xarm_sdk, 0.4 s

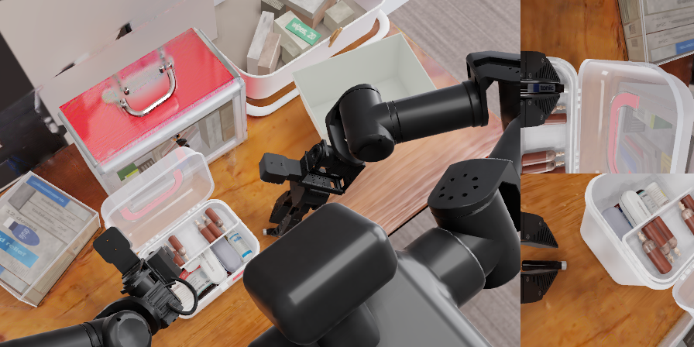R 296 -148 46, 6 46 -89, 81 -54 -22, 29. L 365 101 128, 42 -16 -89, 2 -98 18, 15. Camera -32 158 1305, 32 -25 -91, -62 -79 0
right.set_servo_cartesian([295.8, -147.7, 45.7, -166.0, -23.8, 50.9])
right.set_gripper_position(230)
left.set_servo_cartesian([365.1, 101.4, 128.4, 168.4, -24.2, 5.8])
left.set_gripper_position(119)

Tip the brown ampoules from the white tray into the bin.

right.set_servo_cartesian([305.2, -136.8, 119.6, -172.4, -30.4, 64.9])
right.set_gripper_position(235)
left.set_servo_cartesian([359.1, 138.0, 170.3, 168.0, -24.6, -3.2])
left.set_gripper_position(3)
